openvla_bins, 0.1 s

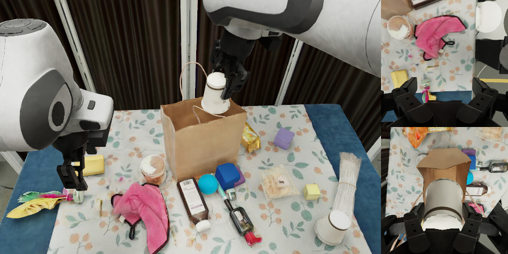R 75 -104 726, -23 68 69, 36 72 -59, 59. L -222 90 620, 1 67 74, 1 74 -67, 85. Camera 818, 0 -65 -76

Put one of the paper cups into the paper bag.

128 128 128 129 128 128 177 128 128 128 128 128 128 255
